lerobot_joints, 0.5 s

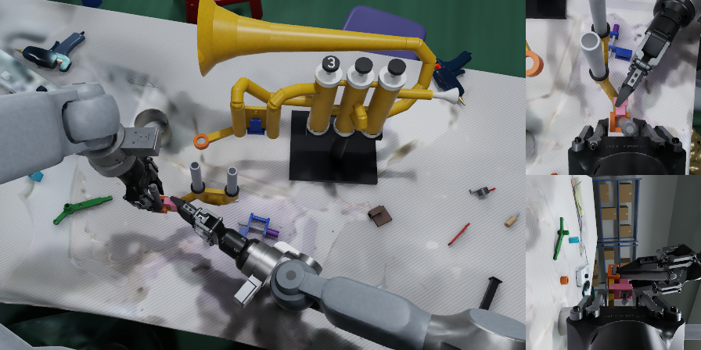R joints -29 77 -63 83 -46 -9 21, 385 304 173, 37 93 5, 3 -6 100, 35. L joints 104 36 -35 -106 -54 17 46, 380 334 186, -1 -19 -98, -99 -16 5, 38. Camera 95 58 1046, 41 9 -91, 21 -98 0
{"right_j1.pos": -28.8, "right_j2.pos": 77.3, "right_j3.pos": -62.9, "right_j4.pos": 82.7, "right_j5.pos": -45.5, "right_j6.pos": -9.3, "right_j7.pos": 20.6, "right_grip.pos": 34, "left_j1.pos": 103.9, "left_j2.pos": 36.4, "left_j3.pos": -34.6, "left_j4.pos": -105.8, "left_j5.pos": -53.9, "left_j6.pos": 17.2, "left_j7.pos": 45.8, "left_grip.pos": 37}

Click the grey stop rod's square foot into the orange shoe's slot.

{"right_j1.pos": -28.8, "right_j2.pos": 77.0, "right_j3.pos": -62.9, "right_j4.pos": 82.8, "right_j5.pos": -45.5, "right_j6.pos": -9.8, "right_j7.pos": 20.2, "right_grip.pos": 0, "left_j1.pos": 104.1, "left_j2.pos": 34.6, "left_j3.pos": -33.8, "left_j4.pos": -103.9, "left_j5.pos": -51.9, "left_j6.pos": 12.6, "left_j7.pos": 46.1, "left_grip.pos": 47}
